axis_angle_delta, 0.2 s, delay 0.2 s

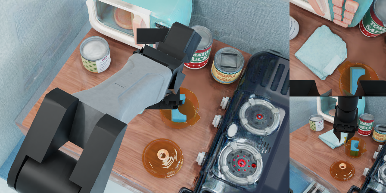R 326 5 60, 35 20 -92, 47 -88 -2, 21. Camera -15 -140 858, 39 20 -90, 46 -89 0

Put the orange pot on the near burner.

position: 1.3 0.0 -2.3; rotation: -0.10 -0.99 -0.06 0.6; gripper: 2.3
